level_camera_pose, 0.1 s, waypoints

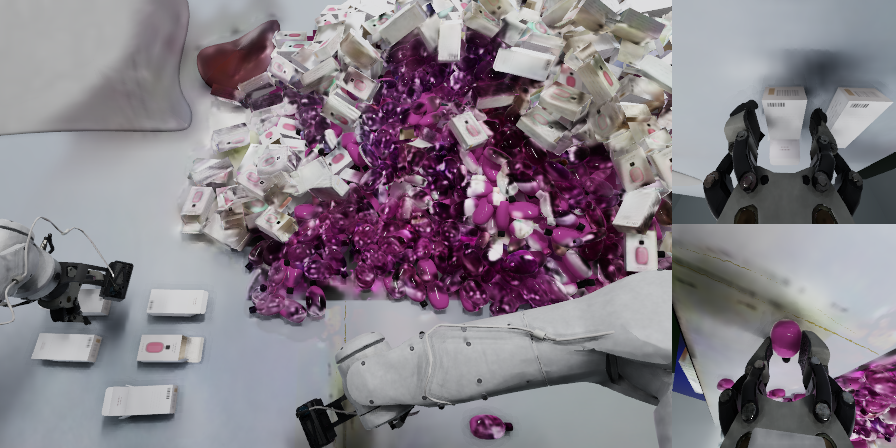R 51 790 43, 0 100 0, -45 0 89, 37. L -495 781 202, 0 100 0, 0 0 -100, 66. Camera 805, 0 90 43, 100 0 0
R513697261500600500455500589037 L376695300500600500500500400066

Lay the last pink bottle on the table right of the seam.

R513692261500600500455500589030 L376690300501600500501500400068
